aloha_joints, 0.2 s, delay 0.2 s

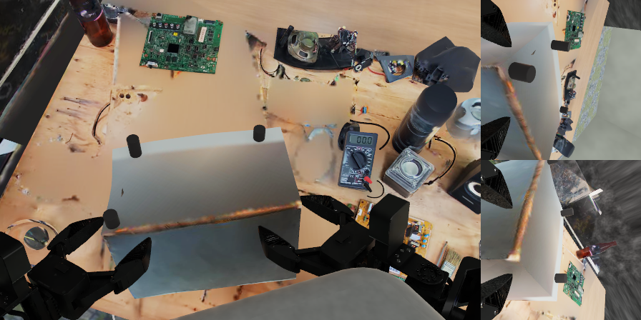R joints 7 -61 41 -130 -57 8 -11, 340 -55 233, 60 66 -45, 58 -75 -33, 89. L joints 47 32 12 -138 43 28 -13, 323 179 237, 71 -54 -45, -43 -84 33, 92. Camera 147 9 975, 36 -1 -93, -3 -100 0
[0.816, 0.558, 0.213, -2.402, 0.742, 0.488, -0.226, 1.00, 0.116, -1.064, 0.708, -2.272, -1.002, 0.140, -0.195, 0.96]

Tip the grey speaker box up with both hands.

[0.815, 0.558, 0.208, -2.392, 0.740, 0.466, -0.241, 1.00, 0.137, -1.106, 0.686, -2.253, -1.024, 0.089, -0.138, 0.67]
